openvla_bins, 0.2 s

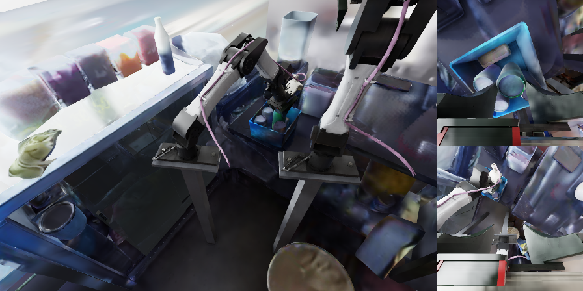R 379 -345 586, 16 22 96, 98 7 -18, 70. L 309 -166 1035, 51 41 75, 48 59 -65, 63. Camera 818, -7 -67 -74

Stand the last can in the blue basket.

128 128 128 128 128 128 206 136 131 133 129 130 126 62
